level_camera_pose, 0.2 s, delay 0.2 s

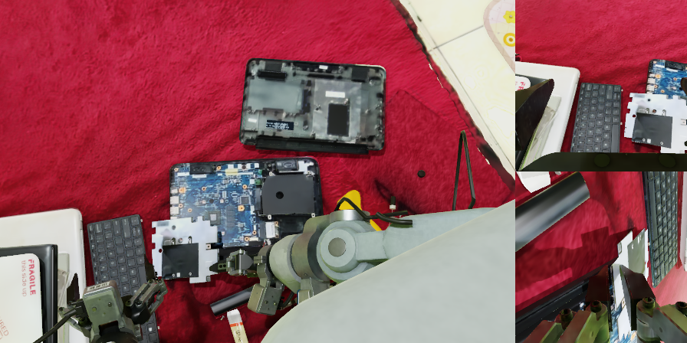R -72 1148 135, -70 71 1, -71 -70 1, 11. L -214 966 120, -22 58 78, 96 -1 28, 101. Camera 1192, 0 97 26, 100 0 0
R482787284430571501429430501011 L446741280478558578596499528101

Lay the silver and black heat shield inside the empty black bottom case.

R476774284429571502429429501000
